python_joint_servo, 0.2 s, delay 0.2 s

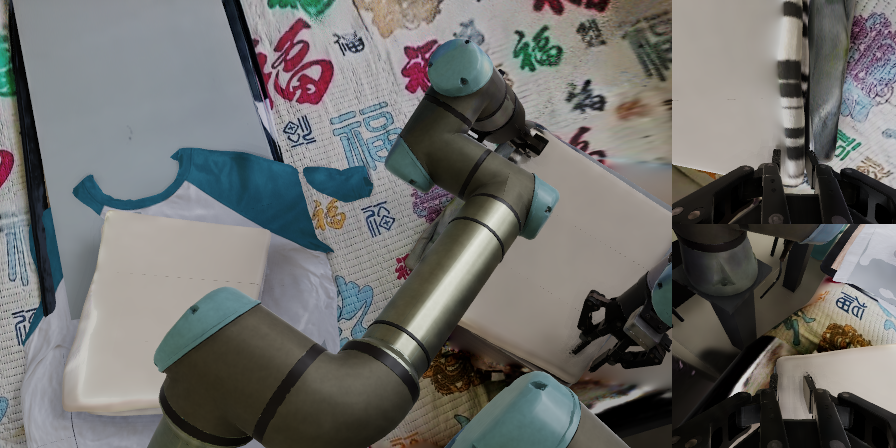R joints 26 -96 127 -93 -86 -7, 248 -405 146, -15 47 -87, 85 52 13, 30. L joints 37 -40 55 -128 -108 3, 589 -426 185, -1 -48 -88, 85 46 -27, 29. Camera 91 35 1300, 37 -11 -92, -29 -96 0
right.servo_j([0.457, -1.674, 2.214, -1.617, -1.503, -0.122])
right.gripper.move(0.030)
left.servo_j([0.654, -0.702, 0.955, -2.238, -1.892, 0.050])
left.gripper.move(0.029)

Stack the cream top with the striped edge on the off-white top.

right.servo_j([0.457, -1.673, 2.209, -1.613, -1.505, -0.126])
right.gripper.move(0.000)
left.servo_j([0.652, -0.703, 0.961, -2.247, -1.884, 0.044])
left.gripper.move(0.000)
